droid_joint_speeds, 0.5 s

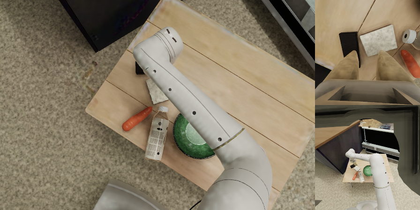R joints 10 58 68 63 -52 87 -50, 609 186 110, 2 1 -100, -88 -47 -2, 45. Camera 405 73 1012, 12 7 -99, 49 -87 0

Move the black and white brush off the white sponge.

[0.34, 0.12, -0.22, -0.30, 0.07, -0.02, -0.04, 0.70]
